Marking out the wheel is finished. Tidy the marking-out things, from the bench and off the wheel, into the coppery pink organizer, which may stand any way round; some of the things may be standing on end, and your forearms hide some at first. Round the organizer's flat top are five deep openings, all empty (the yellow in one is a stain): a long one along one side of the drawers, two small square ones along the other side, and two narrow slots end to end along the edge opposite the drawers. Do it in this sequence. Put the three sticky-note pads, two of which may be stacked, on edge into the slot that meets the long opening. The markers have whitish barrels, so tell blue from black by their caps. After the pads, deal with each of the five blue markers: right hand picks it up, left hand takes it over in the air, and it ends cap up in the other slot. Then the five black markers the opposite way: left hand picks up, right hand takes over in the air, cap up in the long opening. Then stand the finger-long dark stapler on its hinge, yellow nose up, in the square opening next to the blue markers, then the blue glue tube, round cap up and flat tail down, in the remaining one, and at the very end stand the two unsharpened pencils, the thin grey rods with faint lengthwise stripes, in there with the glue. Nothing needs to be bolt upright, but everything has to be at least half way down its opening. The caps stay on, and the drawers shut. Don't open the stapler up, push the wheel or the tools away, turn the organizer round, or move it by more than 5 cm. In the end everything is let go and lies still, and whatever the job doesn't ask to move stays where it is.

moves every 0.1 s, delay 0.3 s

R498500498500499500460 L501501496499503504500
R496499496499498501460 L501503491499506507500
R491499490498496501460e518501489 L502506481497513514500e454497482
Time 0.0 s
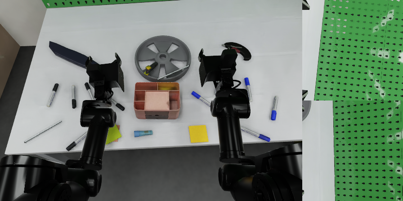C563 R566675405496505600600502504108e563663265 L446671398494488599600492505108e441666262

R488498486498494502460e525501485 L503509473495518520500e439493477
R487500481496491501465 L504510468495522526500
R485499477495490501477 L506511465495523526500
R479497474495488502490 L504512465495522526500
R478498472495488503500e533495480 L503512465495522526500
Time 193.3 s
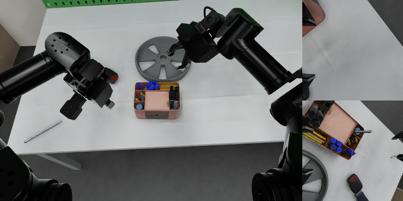C563 R519663373438577484456483588059e594626307 L447678337497599511419492559074e394609298

L442513498486508513500
L437510498486510514500e510459515
L431511497485511515500e510471512
L427512496483512515500e511478511
L434514494484511513500
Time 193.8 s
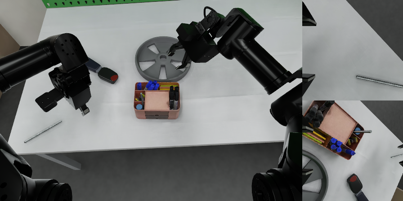C563 R519663373438577484456483588059e594626307 L421687334480597488430495571074e396601303

L442515492486510512500e515488512
L463516491492505508500e512495509
L481514496498501504500
L494508499
L498504499
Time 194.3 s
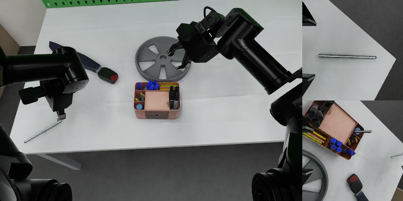C563 R519663373438577484456483588059e594626307 L395694332461588472442500582074e401593308

hold
hold
hold
hold
L495509499500501500460
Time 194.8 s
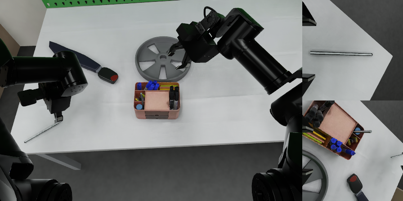C563 R519663373438577484456483588059e594626307 L392697331459587472443500582074e403595309

L491518499500502500460
L487531494499502500466
L486538492499501500485
L489531491499500501494e507517503
L493521493e507511503
L496509498
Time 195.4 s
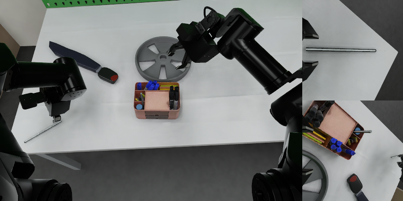C563 R519663373438577484456483588059e594626307 L389705331459587473445500583034e403598309

L498503499
hold
hold
hold
hold
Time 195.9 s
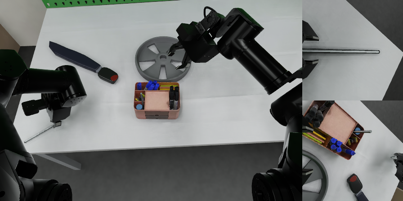C563 R519663373438577484456483588059e594626307 L386713329458587473445500583030e405603309

L500501500
L500502500
L500503500
L500504500
L500504500
L500503500
L501503501
L501503501
L501504501
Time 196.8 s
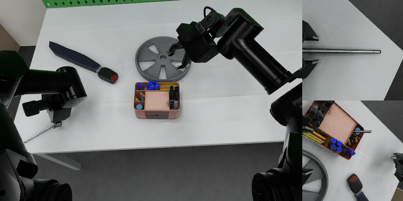C563 R519663373438577484456483588059e594626307 L386714329458586472445500583030e405604309

L500500500
hold
L500499500
hold
L500498500
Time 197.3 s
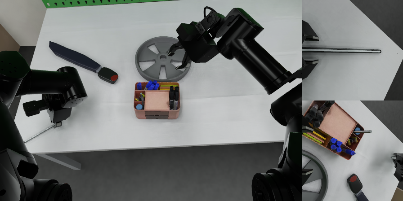C563 R519663373438577484456483588059e594626307 L386715329458586472445500583030e406604310

L500497500
L500497499
L500498499
hold
hold
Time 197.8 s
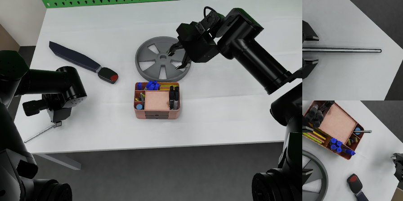C563 R519663373438577484456483588059e594626307 L386714329458587473445500584030e406604310

hold
L499499499500499501470
L499499500500499501470
L500500501500500500481
L501500500500500500494
L501500500500500500494
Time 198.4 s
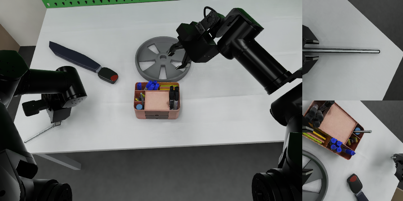C563 R519663373438577484456483588059e594626307 L386714329458586472444499583013e405604309

L501500500500500500494
L500491500
L500482500
L507467501502499497494
L514457501504499495494
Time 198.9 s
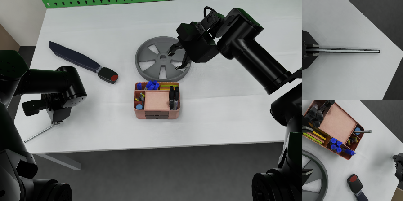C563 R519663373438577484456483588059e594626307 L386713329458586472445499583006e405603309

L531457503509499489494
L545463504513499484494e473465476
L551466503514499481494e474471473
L549466505514499482494
L550467503514499482494
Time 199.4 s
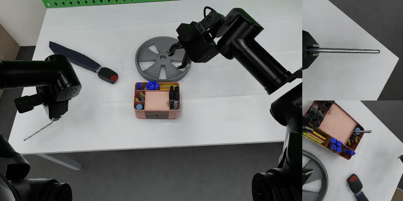C563 R519663373438577484456483588059e594626307 L395698328467592478443499582006e397591303

L551468503515499482494
L551469502514499482494
L551469502514499482495
L551470502514499482495
L551471501514499481495
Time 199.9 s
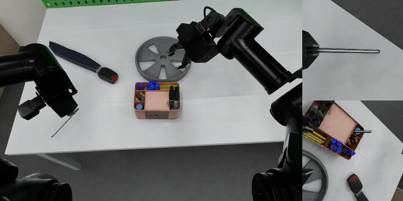C563 R519663373438577484456483588059e594626307 L421682329498600501441498581006e385583290

L551472500514499481495
L551472499514499482495
L551473499514499482500
L551474498513499482500
L551476497512499482500
